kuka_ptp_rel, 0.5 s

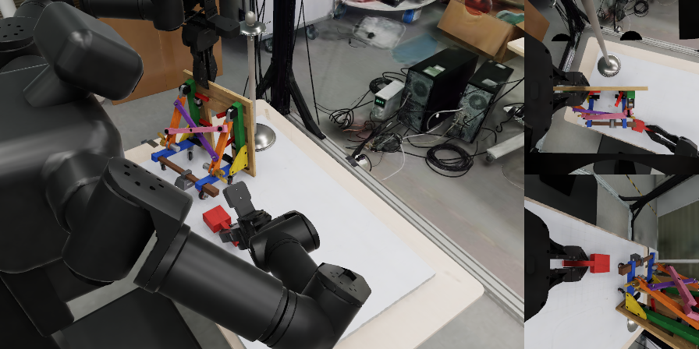R joints -53 -45 96 -108 -38 19 19, 303 46 32, -3 70 -71, 100 4 0, 14. L joints -93 72 -88 -115 -1 62 -90, 435 359 274, 3 1 -100, -96 -29 -3, 11. Camera -52 -630 977, 40 59 -70, 83 -56 0

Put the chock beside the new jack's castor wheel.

R: PTP_REL {A1 2.07, A2 2.10, A3 -2.27, A4 0.97, A5 1.06, A6 1.71, A7 0.22}
R: GRIP(0.0)
L: PTP_REL {A1 -4.90, A2 -1.43, A3 -5.18, A4 3.51, A5 3.53, A6 -2.06, A7 1.23}
L: GRIP(0.0)
